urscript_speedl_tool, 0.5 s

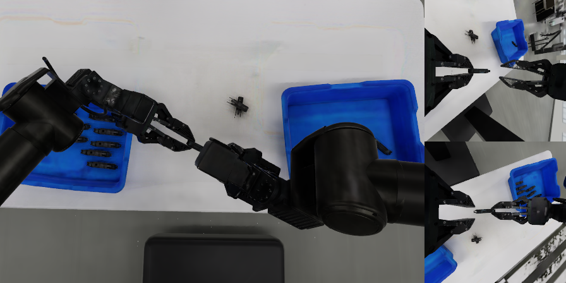R 25 689 63, -34 88 34, 50 -13 86, 29. L -57 739 107, 70 63 -33, -44 2 -90, 13. Camera 851, 0 99 14, 100 0 0

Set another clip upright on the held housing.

speedl(in_tool([-0.020, 0.086, 0.050, 0.07, -0.21, 0.01]), a=5) # right
rq_move(196) # right
speedl(in_tool([0.012, 0.013, 0.013, 0.52, 0.00, -0.40]), a=5) # left
rq_move(255) # left
